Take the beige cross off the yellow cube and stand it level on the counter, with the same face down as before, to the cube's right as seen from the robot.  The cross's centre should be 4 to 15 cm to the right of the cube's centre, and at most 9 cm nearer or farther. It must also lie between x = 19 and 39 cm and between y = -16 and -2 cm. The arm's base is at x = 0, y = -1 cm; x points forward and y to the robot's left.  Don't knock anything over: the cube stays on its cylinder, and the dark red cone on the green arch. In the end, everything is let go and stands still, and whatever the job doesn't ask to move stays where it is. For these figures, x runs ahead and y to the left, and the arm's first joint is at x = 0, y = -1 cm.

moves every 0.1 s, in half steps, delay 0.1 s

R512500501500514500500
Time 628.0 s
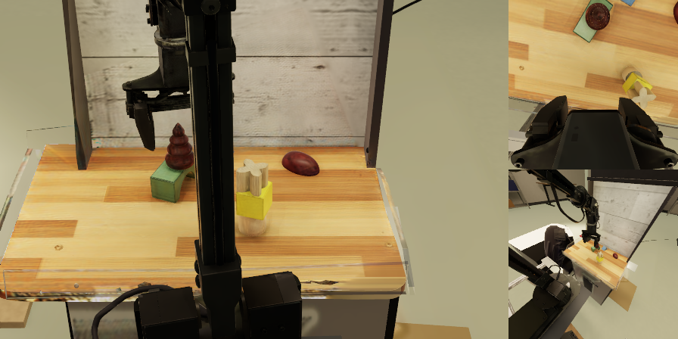C535 R483597409500600500402500480052

R521506499501526498500
R531504499501534498500
R536504499500536500500
R537506498500536500500
R537508498500536500500
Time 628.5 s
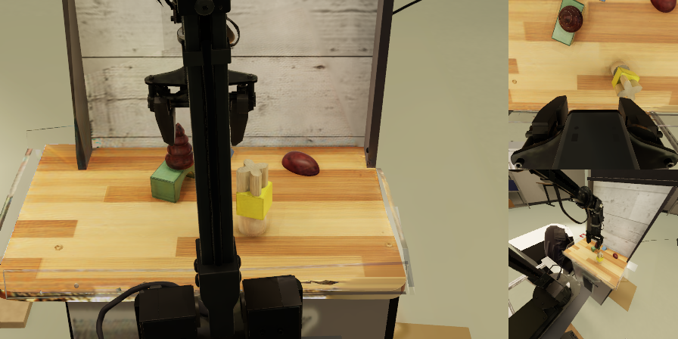C535 R490597410501600500400501505052

R534508498500534500500
R534510498500536500500
R531514499500534500500
R527516498500530500500
R520516497500522500500
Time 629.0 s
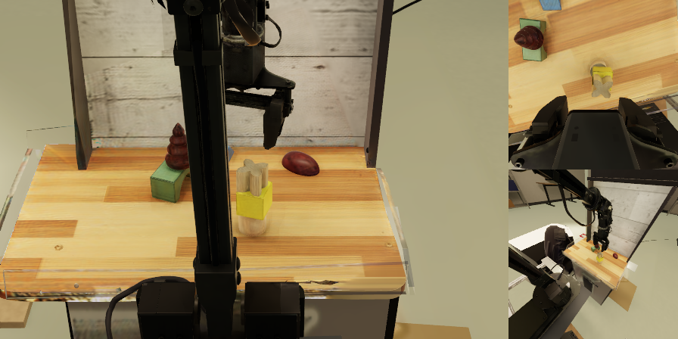C535 R498597410501600501406500534052

R510518497500512500500
R504522498
R501524496
R504528495
R502528497
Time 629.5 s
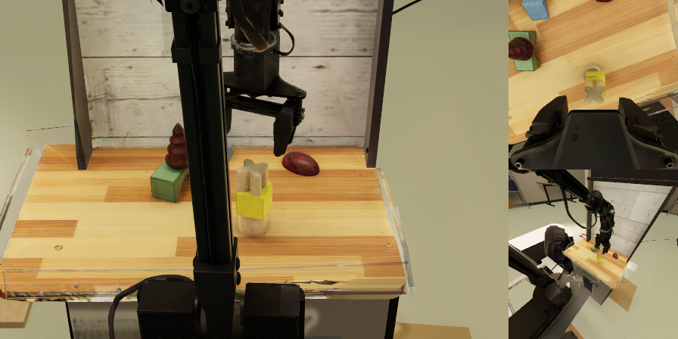C535 R500600411501600502407500537052

R501524496
R499518494
R499514494
R500512497
R500510497
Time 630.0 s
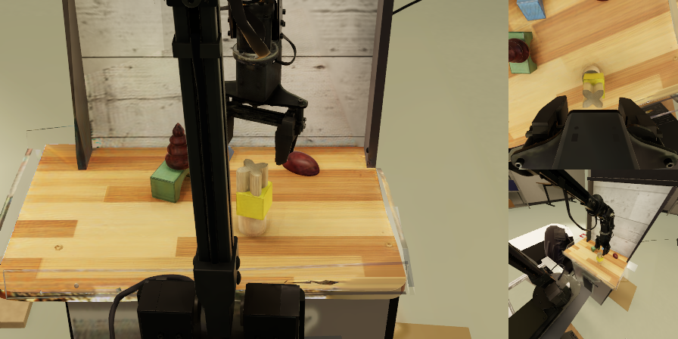C535 R500601411501600502407500538052

R498512496
R498508496
R500504497
hold
hold
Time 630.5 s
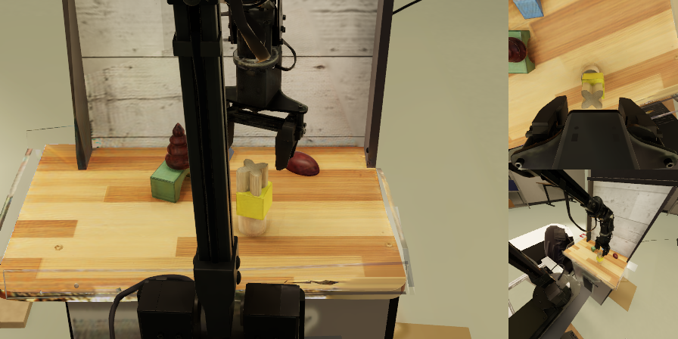C535 R500603410501600501407500538052

R494516501
R490530503
R492534501
R496532499
R497522498
R497516498
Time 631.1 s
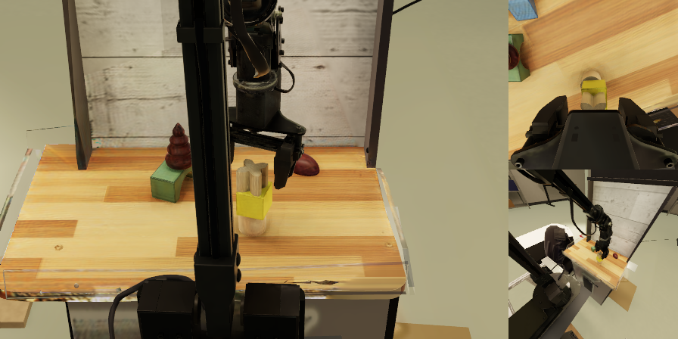C535 R500610411501600501408500539052

R497506500500498500460
R497502500500498500460
R496498499500498500461
R497500500500498500476
R496500502500498500477
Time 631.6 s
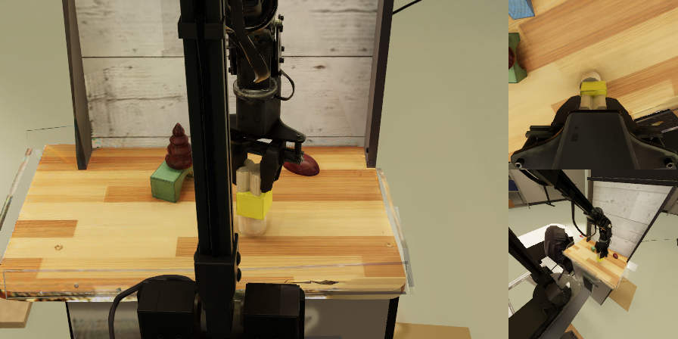C535 R500611411501600501408500539024

R497500500500498500477
R498480499
R498462499
R513450510
R525446517
R521462516
R514482505
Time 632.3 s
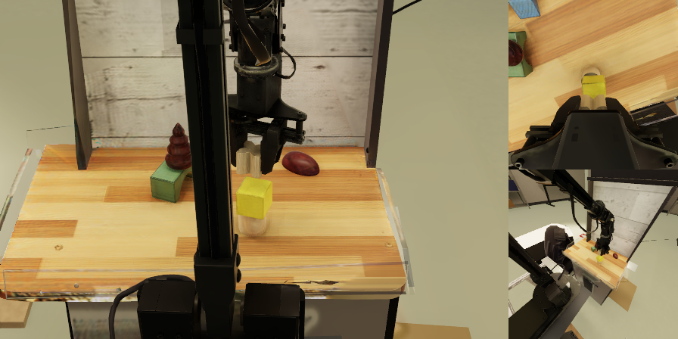C535 R501604412500600499408500539024

R507490500
R506492499
R506492499
R506492499
R506494499
R504496501
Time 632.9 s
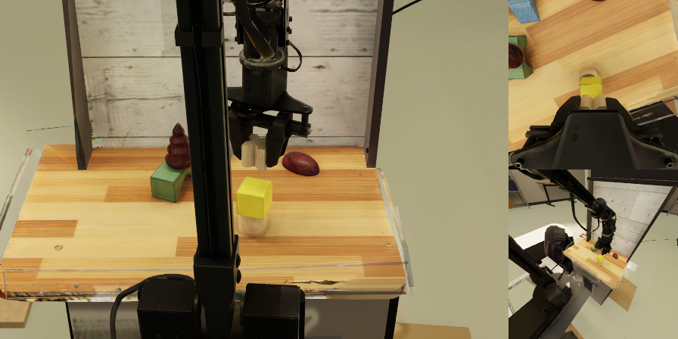C535 R501603411500600499408500539024

hold
hold
hold
R526504512
R553510523
R545512517
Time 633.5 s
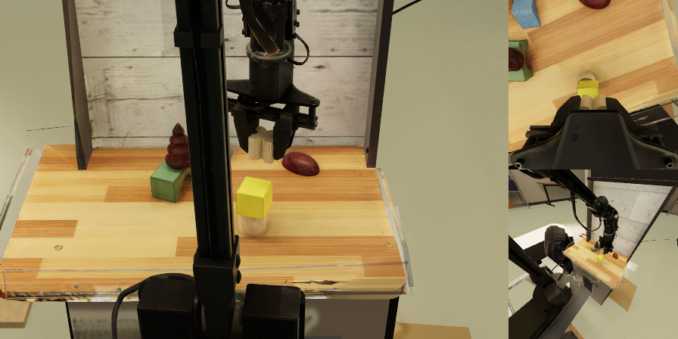C535 R506601414500600503407499538024

R533538510
R534556515
R541568516
R528568509
R513562502
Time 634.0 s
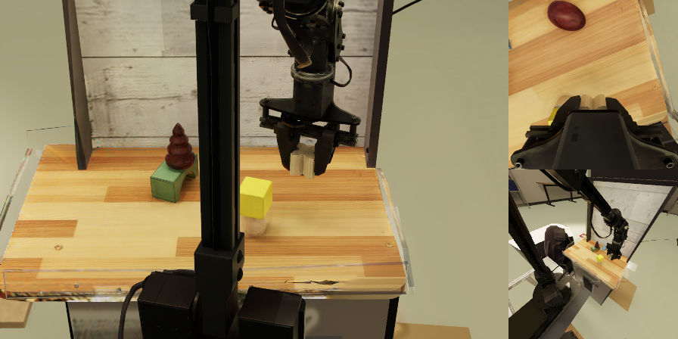C535 R515613417501600501408500539024

R503554500
R503546500
R501540498
R502532497
R500524497
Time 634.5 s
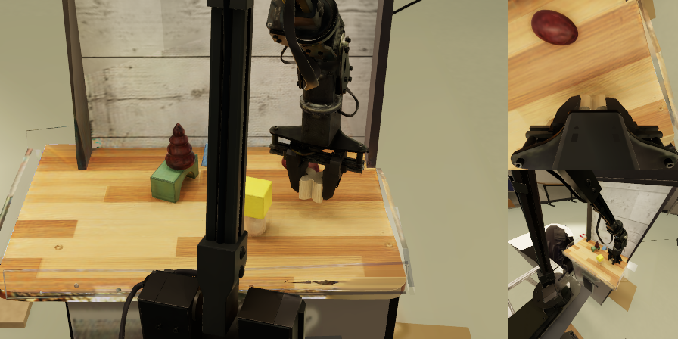C535 R516620419501600502408500538024

R498522496
R498524496
R498526496
R498526496
R498524496
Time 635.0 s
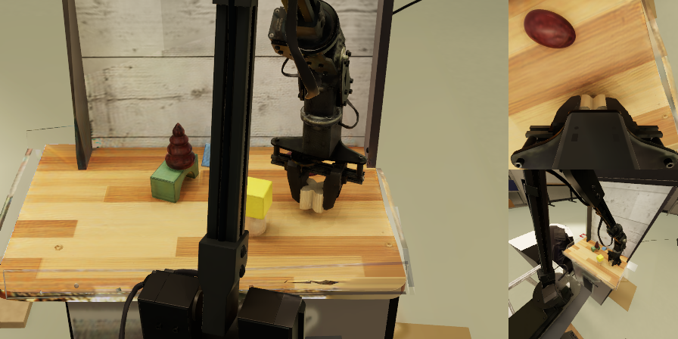C535 R516624419501600502408500538024

R498518496
R498512496
R498510496
R498510496
R497508498
R496510495
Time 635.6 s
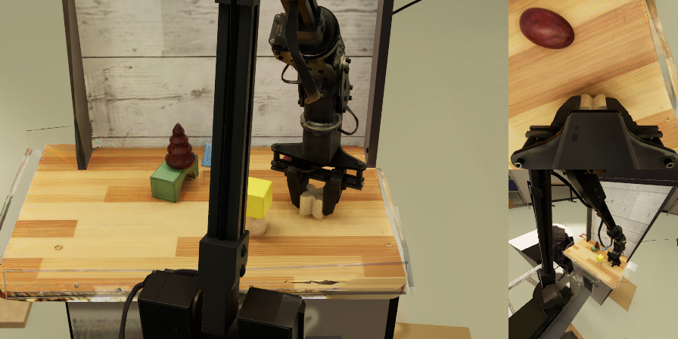C535 R516625419501600501408500539024

R498508496
R500504497
R501504498
hold
R498502499500500500516
R498502499500500500516
R498502499500500500513
